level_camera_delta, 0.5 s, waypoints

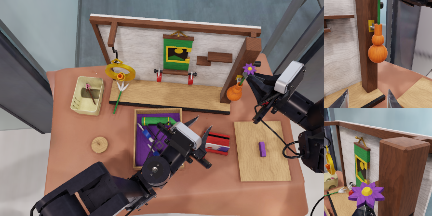R 198 560 302, -75 0 66, 66 -2 75, 4. L 99 675 217, 65 0 76, 76 0 -65, 38. Camera 813, -1 93 37, 100 1 0

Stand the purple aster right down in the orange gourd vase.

R500514500500500500496 L500500500500500500501
